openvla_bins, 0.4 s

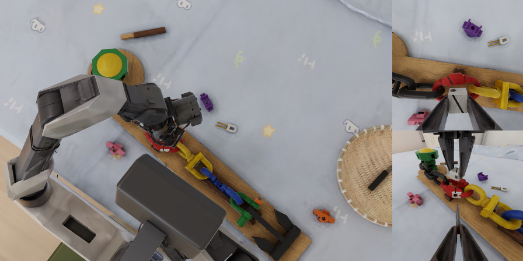R -78 138 1122, -1 -52 86, 100 -3 -1, 7. L -85 9 1117, 1 19 98, 85 51 -11, 27. Camera 1190, 0 -18 -98

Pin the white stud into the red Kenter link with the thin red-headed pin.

124 110 132 133 129 146 0 128 131 134 127 126 125 0
